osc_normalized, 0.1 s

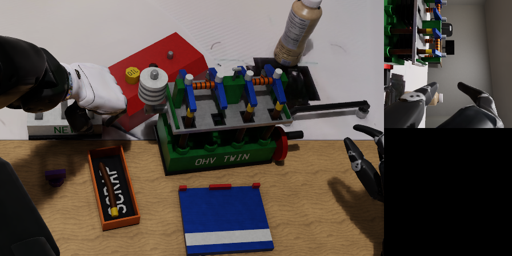R 426 -156 206, 82 57 0, 0 0 100, 26, tips -1 92 171, -1 139 178, -14 100 120, -32 100 119, -50 103 119. L 499 228 102, 1 5 -100, 57 -82 -3, 23, tips -1 101 164, -4 142 174, 7 102 116, 26 106 115, 44 111 111. Camera 6 217 759, 60 -17 -78, -7 -98 16

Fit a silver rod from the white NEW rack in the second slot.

[0.000, 0.000, 0.000, 0.000, 0.000, 0.000, 0.49, 0.000, 0.000, 0.000, 0.000, 0.000, 0.000, 0.000, 0.000, 0.000, 0.000, 0.000, 0.000, 0.000, 0.000, 0.000, 0.064, 0.004, 0.052, -0.019, 0.011, 0.106, 0.40, 0.000, 0.000, 0.000, 0.000, 0.000, 0.000, 0.000, 0.000, 0.000, 0.000, 0.000, 0.000, 0.000, 0.000, 0.000]
